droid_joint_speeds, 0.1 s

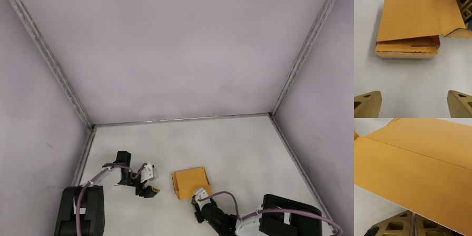R joints 61 105 26 44 26 15, 246 -12 24, 74 43 -52, 52 -86 2, 0. L joints -3 103 59 -38 52 76, 311 156 79, 3 -80 -60, -99 -9 8, 60. Camera -41 63 884, 68 -2 -73, -7 -100 -3

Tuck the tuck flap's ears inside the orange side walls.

[0.00, 0.00, 0.00, 0.00, 0.00, 0.00, 1.00, 0.00, -0.01, -0.02, 0.01, -0.01, -0.04, 0.35]
